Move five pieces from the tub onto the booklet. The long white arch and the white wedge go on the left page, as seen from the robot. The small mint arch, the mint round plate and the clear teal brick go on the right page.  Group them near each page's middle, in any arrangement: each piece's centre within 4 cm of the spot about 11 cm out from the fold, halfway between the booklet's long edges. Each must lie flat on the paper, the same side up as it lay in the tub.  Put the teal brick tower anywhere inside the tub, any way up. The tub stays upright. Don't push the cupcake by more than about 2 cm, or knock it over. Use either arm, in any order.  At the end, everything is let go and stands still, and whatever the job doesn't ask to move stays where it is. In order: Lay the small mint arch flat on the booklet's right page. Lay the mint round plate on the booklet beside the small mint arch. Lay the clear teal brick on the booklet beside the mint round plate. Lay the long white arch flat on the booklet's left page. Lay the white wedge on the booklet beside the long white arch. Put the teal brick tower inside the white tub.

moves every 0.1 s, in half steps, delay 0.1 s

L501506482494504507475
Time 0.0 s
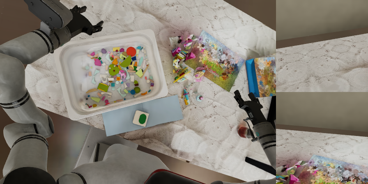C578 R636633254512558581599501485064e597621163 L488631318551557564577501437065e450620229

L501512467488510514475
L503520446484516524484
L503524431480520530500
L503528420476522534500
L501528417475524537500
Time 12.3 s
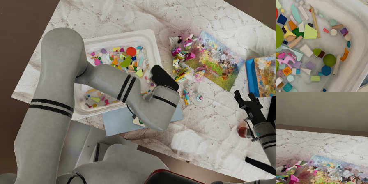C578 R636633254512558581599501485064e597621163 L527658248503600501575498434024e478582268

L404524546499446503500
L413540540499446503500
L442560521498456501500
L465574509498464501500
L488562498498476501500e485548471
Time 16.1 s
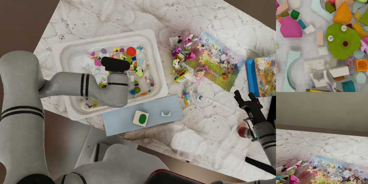C578 R636633254512558581599501485064e597621163 L506684260500600504598500482017e454598260

L504502498499500498494
L502500499499500498495
L502500499499500498495
L502500499500500500495
L502500499500500500507
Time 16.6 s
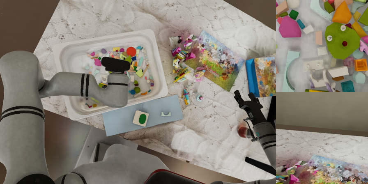C578 R636633254512558581599501485064e597621163 L507685260501600504598500482014e454599260

hold
hold
hold
L501496497
L501492497
L500470500500504500500
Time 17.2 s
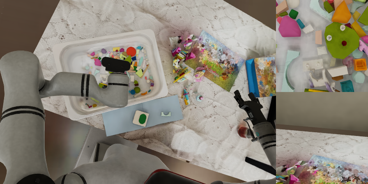C578 R636633254512558581599501485064e597621163 L507684259501600504598500482014e454598261

L499450503500508500500
L505420507500518500500
L511400506500528500500
L542404497502540499500
L567418484502550499500e578464525
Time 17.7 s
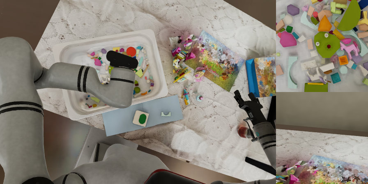C578 R636633254512558581599501485064e597621163 L509667259501600503594500466014e458590265

L594450470502556499500e602482510
L603478462500556500500
L611492454500556500500
L614496455500556500500
L615498453499556498500
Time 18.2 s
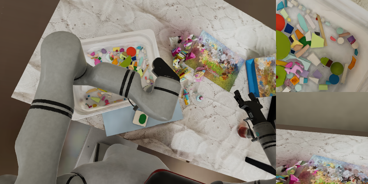C578 R636633254512558581599501485064e597621163 L533658252502600503567500425014e482584266

L613498453499554498500
L608508453500554500500
L605518455500556500500
L587554458500554500500
L572584465500548500500
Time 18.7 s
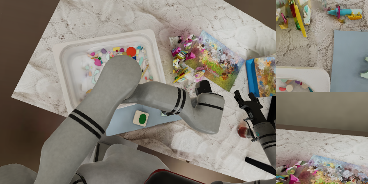C578 R636633254512558581599501485064e597621163 L561661242504600501521500402014e506580255

L538592477500534500500
L515586485500522500500
L501568493500512500500
L500550496500508500500
L501532497
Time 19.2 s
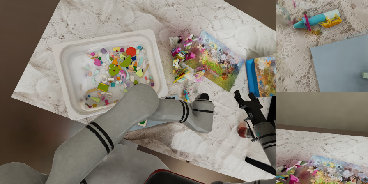C578 R636633254512558581599501485064e597621163 L568681238504600500497501400014e514587244

L499520498
L499508498e504490500
Le503488503
L505496502
hold
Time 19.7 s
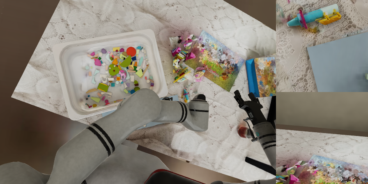C578 R636633254512558581599501485064e597621163 L568685238503600500496500400014e515587242

hold
hold
hold
L499500498500502500514
L499500498500502500509
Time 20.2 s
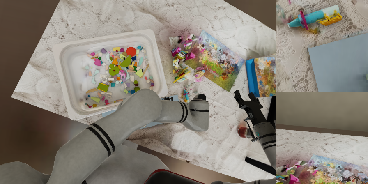C578 R636633254512558581599501485064e597621163 L568685238504600500495501400016e515587242

L500500500500500500505
hold
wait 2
L500478500
L500456500
L498426505
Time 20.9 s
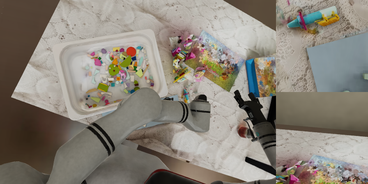C578 R636633254512558581599501485064e597621163 L568682238504600500495500400024e514585244

L492406508
L468402522500498500500
L444406533501496502500
L416438547501494502500e428466575
L400468550
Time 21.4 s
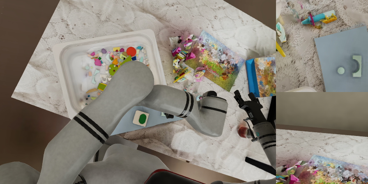C578 R636633254512558581599501485064e597621163 L560660240503600500496500400024e507576256

L385490556502494504500
L387498556501492502500
L386502554501492502500
L384502555501492502500
L383502553501494502500
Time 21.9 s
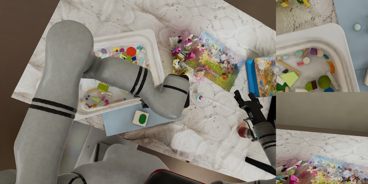C578 R636633254512558581599501485064e597621163 L533658252503600500500500400024e481574269

L385504552499494503500e381510506
L392524547499492503500e388524494
L395544543502492504500
L427564527501494502500
L459574516
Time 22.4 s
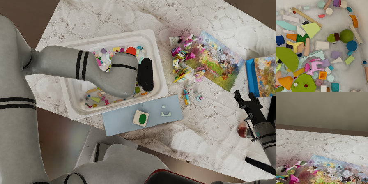C578 R636633254512558581599501485064e597621163 L507664264501600500503500400024e455577270

L485560505498496501500
L495544498
L501522497
L499508498
hold
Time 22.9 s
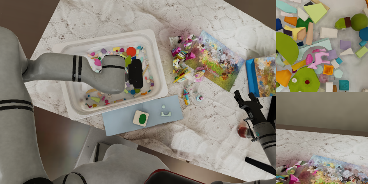C578 R636633254512558581599501485064e597621163 L503675265501600499505499400024e451583267

hold
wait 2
L503502501
L506506499502500499500
L511506500501502497500
L512506497
